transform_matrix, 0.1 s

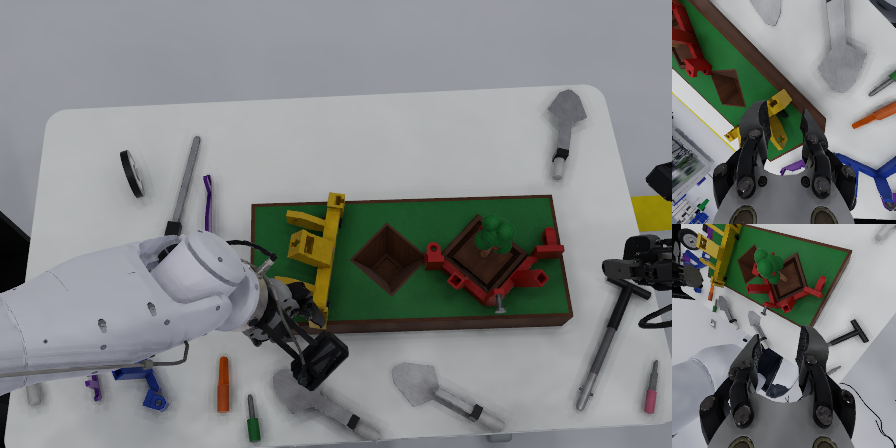R 397 -297 241, 34 55 -76, 35 -83 -44, 45. L 378 103 125, 2 -45 -89, -57 73 -38, 39. Camera 139 72 1019, 39 -2 -92, -6 -100 0
right matrix: 0.871 0.353 0.341 0.397 0.120 -0.828 0.548 -0.297 0.476 -0.436 -0.764 0.241; gripper: 0.045
left matrix: -0.819 -0.574 0.018 0.378 -0.519 0.727 -0.450 0.103 0.245 -0.378 -0.893 0.125; gripper: 0.039

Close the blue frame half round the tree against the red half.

right matrix: 0.871 0.352 0.342 0.397 0.120 -0.828 0.548 -0.297 0.476 -0.436 -0.764 0.241
left matrix: -0.824 -0.555 0.117 0.366 -0.550 0.732 -0.403 0.134 0.138 -0.396 -0.908 0.122; gripper: 0.040
